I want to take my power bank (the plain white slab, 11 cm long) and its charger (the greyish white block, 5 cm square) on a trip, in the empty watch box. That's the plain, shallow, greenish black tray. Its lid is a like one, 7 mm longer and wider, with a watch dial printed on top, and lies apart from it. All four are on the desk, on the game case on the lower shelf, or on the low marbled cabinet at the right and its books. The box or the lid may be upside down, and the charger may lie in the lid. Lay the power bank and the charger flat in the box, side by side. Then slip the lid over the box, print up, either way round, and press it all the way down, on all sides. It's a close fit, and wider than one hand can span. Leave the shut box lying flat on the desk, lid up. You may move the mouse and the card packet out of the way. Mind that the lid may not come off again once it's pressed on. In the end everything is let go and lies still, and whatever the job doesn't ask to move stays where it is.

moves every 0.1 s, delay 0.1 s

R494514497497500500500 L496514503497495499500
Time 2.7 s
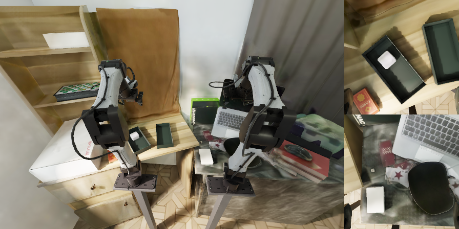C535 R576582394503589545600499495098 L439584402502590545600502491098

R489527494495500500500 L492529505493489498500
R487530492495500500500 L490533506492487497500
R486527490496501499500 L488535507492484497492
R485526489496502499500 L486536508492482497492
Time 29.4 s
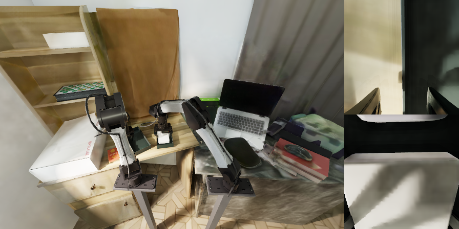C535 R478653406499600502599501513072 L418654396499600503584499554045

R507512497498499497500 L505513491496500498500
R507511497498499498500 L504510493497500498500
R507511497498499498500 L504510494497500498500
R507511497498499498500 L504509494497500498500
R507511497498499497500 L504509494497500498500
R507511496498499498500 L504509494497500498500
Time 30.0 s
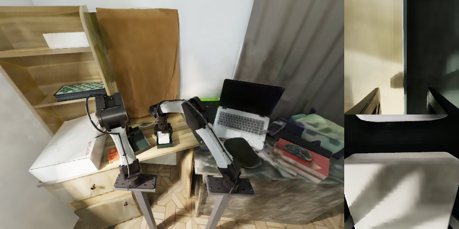C535 R478654406499600501599501513072 L419655395499600502584500554045

R506509497498499498500 L504509494497500498500
R506509497498499498500 L504509494497500498500
R505507499 L504508495
R505507498 L503505497
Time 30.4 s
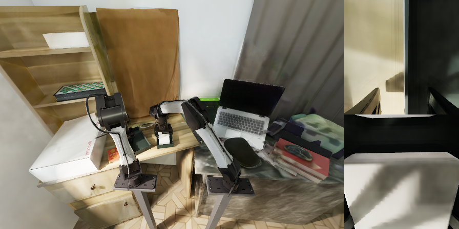C535 R478654405500600501599500513072 L419657394500600499584500554045

R505507498 L502502499
R505507498
R505507498
R505507498
R504506499
R502505499
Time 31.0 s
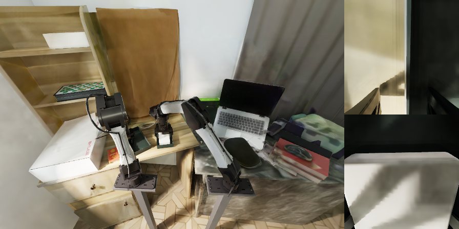C535 R479655405501600500599499514072 L419657393501600499584500554045

R501503500
R501503500
R501502500
R501502500
R501502499
R501502499
R501502500
R501502500
R501502500
R501502500
R501502500
R501502500500500500514 L500500500500500500494
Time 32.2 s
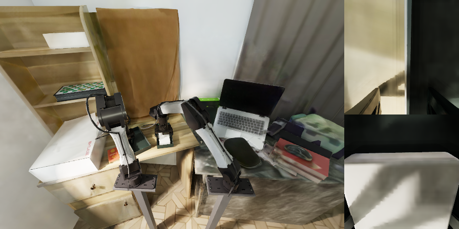C535 R479656405501600500599499514072 L419657393501600499584500554045

R500502499500500500507 L500500500500500500494
R501502499 L500500500500500500489
R501502499 L500500500500500500489
L500500500500500500489
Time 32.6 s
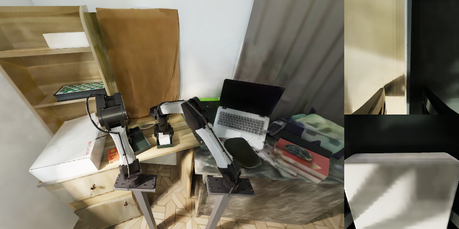C535 R479656405501600500599499514079 L419657393501600499584500554031

L500500500500500500489
L500500500500500500489
L499500500500500500489
L500500500500500500490
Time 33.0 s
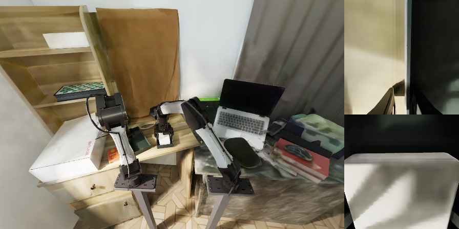C535 R479656405501600500599499514079 L419657393501600499584500554015

L500500500500500500492
L500500500500500500494
L500500500500500500495
hold
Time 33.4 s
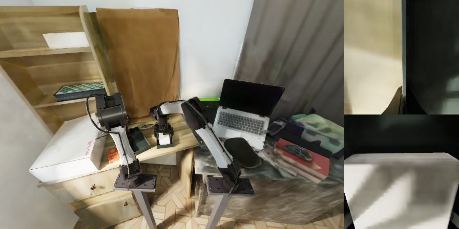C535 R479656405501600500599499514079 L419657393501600499584500554002

hold
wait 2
R501489499499500499500 L500484501500500501504
R502477498 L499468502
R500464500 L497453504503503502500
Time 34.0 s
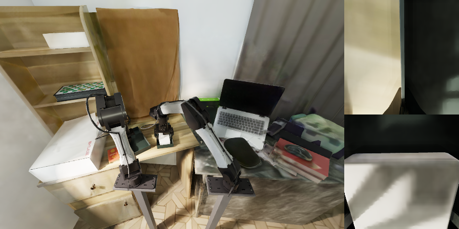C535 R480655403503600497599497514079 L420656391503600494584501554002

R494453506503500502500 L492444514509507505500
R491447510506499504500 L489442518514514508500
R491446511508497505500 L489445516514519510500
R492453511514492505500 L489448512513523511500
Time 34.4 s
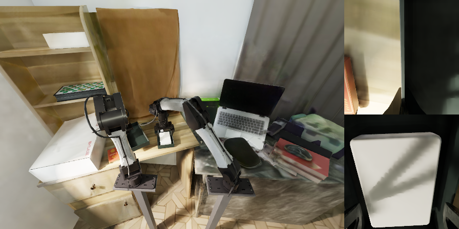C535 R481646402505600495599496515079 L419642393499600502588500547002

R492458512520486506500 L489448512512525511500
R494460510523482505500 L491448513512526512500
R498463505523480502500 L492448513512527512500
R500467505523480501500 L495447513512527512500
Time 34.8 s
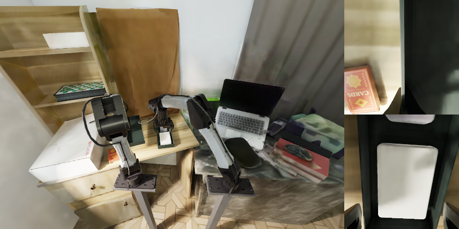C535 R478639404498599513596498529079 L417629396492599513597505525002

R501469506523480500500 L498447513512527512500
R502468506523480499500 L500446515513527512500
R501467506524480499500 L504446515513527512500
R501466506524480500500 L506446515512527512500
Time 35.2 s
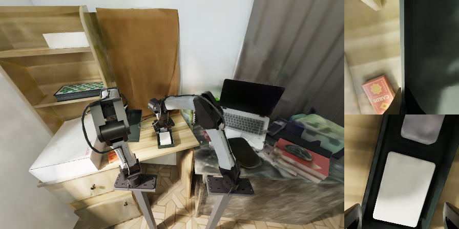C535 R478635405492594532588492547079 L416617399487596526599513502002

R501466505524480500500 L507446515512527512500
R501467505523480499500 L506458511510520509500
R501468504523480498500 L506471507507513505500
R500469503523481498500 L506481503505508502500
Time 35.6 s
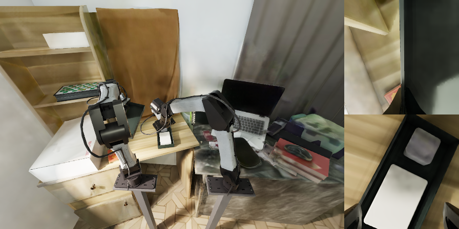C535 R478631406481585549577482561079 L417607403484593534596523484002

R500469502523481498500 L505483503505506501500
R499469502523481499500 L505483503505504500500
R498470502523481498500 L505483503505504500500
R498471501523481498500 L505483503505503500500
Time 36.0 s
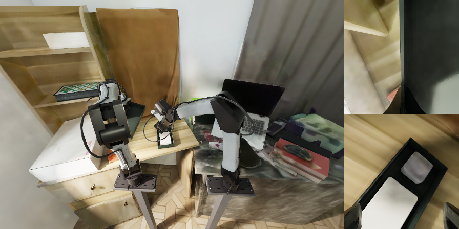C535 R477626407469573561565469570079 L417607403484593534596523482002

R497472501523481498500 L505483503505503500500
R497473500523481498500 L504483503505502500500
R496474499522481498500 L504483503505502500500
R495475498522481498500 L504483503505502500500
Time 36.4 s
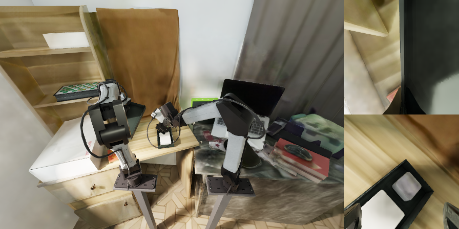C535 R476622407457557570551452571079 L417607403485593534596523481002

R493476498522481498500 L504483503505502500500
R493476499522481498500 L504483503505502500500
R494477500522481498500 L504485503505502500500
R494477500522481498500 L504490501503502500500
